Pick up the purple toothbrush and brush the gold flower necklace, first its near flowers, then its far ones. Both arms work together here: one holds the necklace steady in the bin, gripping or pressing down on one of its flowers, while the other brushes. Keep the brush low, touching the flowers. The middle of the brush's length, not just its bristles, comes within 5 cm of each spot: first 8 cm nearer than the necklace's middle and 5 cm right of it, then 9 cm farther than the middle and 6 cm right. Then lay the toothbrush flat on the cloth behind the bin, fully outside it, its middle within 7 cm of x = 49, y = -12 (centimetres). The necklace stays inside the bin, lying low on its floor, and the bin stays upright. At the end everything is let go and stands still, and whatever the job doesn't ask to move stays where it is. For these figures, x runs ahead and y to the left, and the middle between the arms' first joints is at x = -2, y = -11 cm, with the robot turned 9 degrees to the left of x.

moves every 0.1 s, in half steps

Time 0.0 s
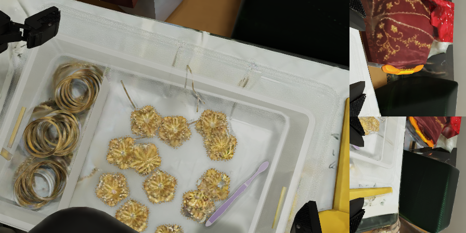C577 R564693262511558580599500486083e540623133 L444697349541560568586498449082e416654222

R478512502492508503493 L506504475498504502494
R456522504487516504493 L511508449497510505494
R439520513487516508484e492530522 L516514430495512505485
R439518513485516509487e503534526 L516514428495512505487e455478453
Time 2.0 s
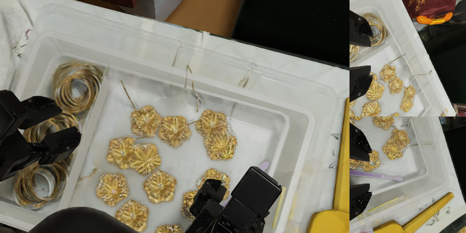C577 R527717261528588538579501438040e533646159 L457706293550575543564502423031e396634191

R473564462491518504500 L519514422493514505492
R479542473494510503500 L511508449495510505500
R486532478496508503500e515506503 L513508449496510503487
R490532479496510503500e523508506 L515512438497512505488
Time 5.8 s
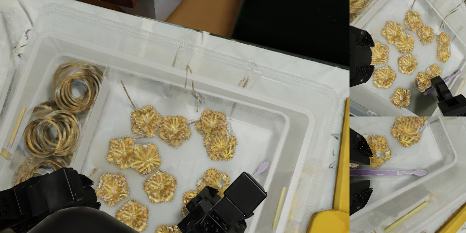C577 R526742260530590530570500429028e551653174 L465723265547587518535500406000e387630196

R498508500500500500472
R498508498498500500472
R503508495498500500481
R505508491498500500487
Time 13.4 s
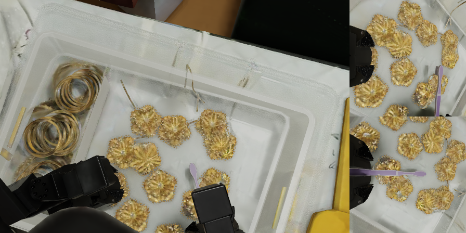C577 R516734251489594533595500530013e584645187 L473740272547586519535501406000e397642204

R482500493498462498490 L497508492
R487498498500478500490 L497508492
R492498499500482500490e500500512 L497508492
R488500492498476498490e501500516 L497508492
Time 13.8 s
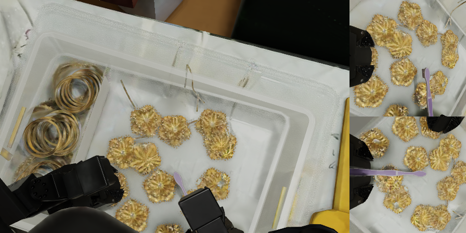C577 R514735249484594529588500548013e586644192 L473740272547586519535501406000e397642204

R485498497500476498490 L497508492
R482498501502478500490 L497508492
R483500497500476500490 L497508492
R483498495498476500490 L497508492
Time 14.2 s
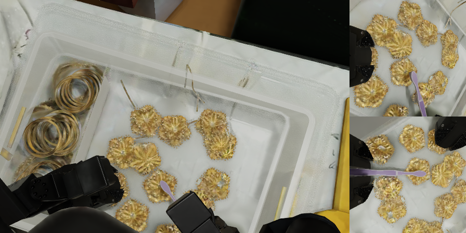C577 R511735248480595525579500562013e587644197 L473740272547586519535501406000e397642204

R490496502500486500490 L497508492
R492496503 L497508492
R496498503 L497508492
R496498503 L497508492
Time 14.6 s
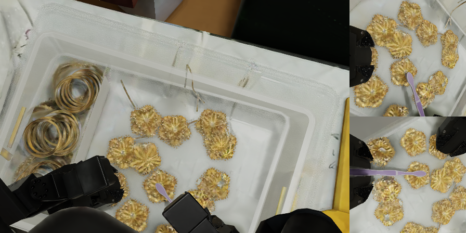C577 R510735248479595524576500565013e587644199 L473740272547586519535501406000e397642204

R496498503 L497508492
R496498503 L497508492
R496498503 L497508492
R496498503 L497508492
L497508492
L497508492
L497508492
L497508492
L497508492
R502508498 L497508492
R503516493 L497508492
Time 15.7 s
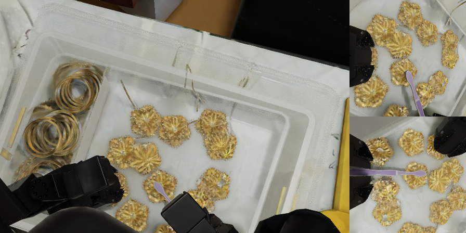C577 R510735249479594525576500565013e587644199 L473740272547586519535501406000e397642204

R504522489 L497508492
R506526487 L497508492
R492518503498504498490 L497508492
R477508520496506499490 L497508492
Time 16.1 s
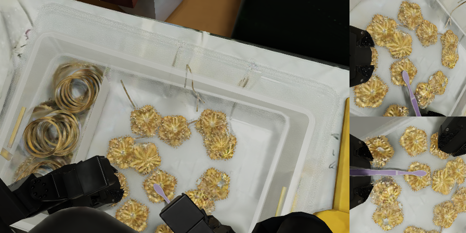C577 R508739249479595525577500564013e584645199 L473740272547586519535501406000e397642204

R462502539498508498490 L497508492
R466504547497510496490 L497508492
R467502542498510498490 L497508492
R473502541498508498490 L497508492
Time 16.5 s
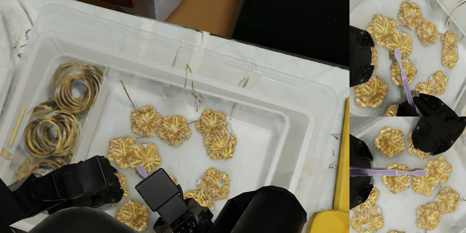C577 R500738257481595525580501560013e575650204 L473740272547586519535501406000e397642204

R503504508497502496490 L497508492
R529504479497496496490e517496483 L497508492
R547506455497492496490 L497508492
R542502448496492499490 L497508492
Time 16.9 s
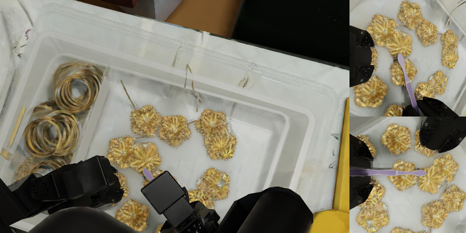C577 R505739254482596523579500562013e577649202 L473740272547586519535501406000e397642204

R540500452496492499490 L497508492
R538502453496492499490 L497508492
R533502490498488498490 L497508492
R527500524498484500490 L497508492
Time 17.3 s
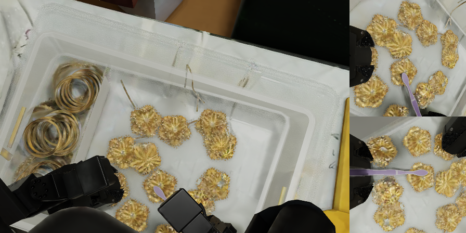C577 R510738249480596520574501568013e584645202 L473740272547586519535501406000e397642204

R534498555500480500490 L497508492
R546500563501478496490 L497508492
R537500550501482496490 L497508492
R535500549500482498490 L497508492
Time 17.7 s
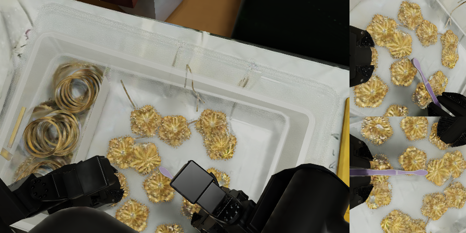C577 R516738260478596517563501578013e589640213 L473740272547586519535501406000e397642204

R538500554500480498490 L497508492
R538500552501484496490 L497508492
R535500551500482498490 L497508492
R536502553498478498490 L497508492
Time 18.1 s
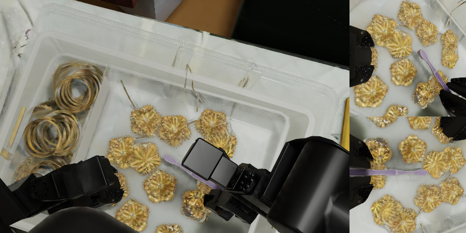C577 R521737270475596513551501586013e591634223 L473740272547586519535501406000e397642204

R536500553502484498490 L497508492
R525504548501484496490 L497508492
R516508546497480496490 L497508492
R514508556499482496490 L497508492
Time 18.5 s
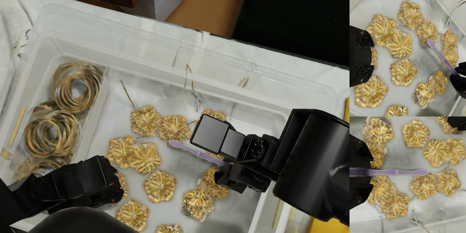C577 R525738281475596510539500592013e591629232 L473740272547586519535501406000e397642204

R514510554499484496490e480492534 L497508492
R493508532497490496490e476504523 L497508492
R478504516 L497508492
R464502513 L497508492
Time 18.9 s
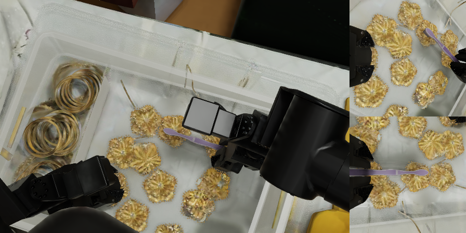C577 R522739287476597508532500595013e585630237 L473740272547586519535501406000e397642204

R462502515 L497508492
R458502514500502498490 L497508492
R458502516 L497508492
R462502513497502496490 L497508492
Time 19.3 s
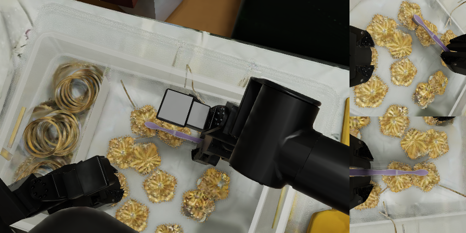C577 R513738290477597508532500595013e578632241 L473740272547586519535501406000e397642204

R468502512 L497508492
R498502502 L497508492
R529502493 L497508492
R550504487499502496490 L497508492
